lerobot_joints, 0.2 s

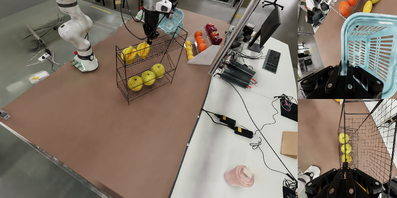R joints -1 -2 3 -99 1 97 -58, 550 -495 427, -1 0 -100, 88 -48 0, 5. L joints -8 -14 -33 -132 23 108 -27, 395 341 301, 18 49 -85, -32 -79 -52, 20. Camera 862 -1146 877, -22 53 -82, 88 47 7
{"right_j1.pos": -0.5, "right_j2.pos": -2.1, "right_j3.pos": 2.9, "right_j4.pos": -99.0, "right_j5.pos": 1.3, "right_j6.pos": 97.0, "right_j7.pos": -58.1, "right_grip.pos": 6, "left_j1.pos": -8.2, "left_j2.pos": -13.8, "left_j3.pos": -32.6, "left_j4.pos": -132.0, "left_j5.pos": 23.3, "left_j6.pos": 108.0, "left_j7.pos": -27.0, "left_grip.pos": 24}

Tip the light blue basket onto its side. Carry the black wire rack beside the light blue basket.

{"right_j1.pos": 1.8, "right_j2.pos": -5.6, "right_j3.pos": 5.0, "right_j4.pos": -103.8, "right_j5.pos": 0.3, "right_j6.pos": 99.4, "right_j7.pos": -62.8, "right_grip.pos": 0, "left_j1.pos": -7.8, "left_j2.pos": -8.0, "left_j3.pos": -38.5, "left_j4.pos": -127.9, "left_j5.pos": 30.1, "left_j6.pos": 99.3, "left_j7.pos": -39.3, "left_grip.pos": 0}
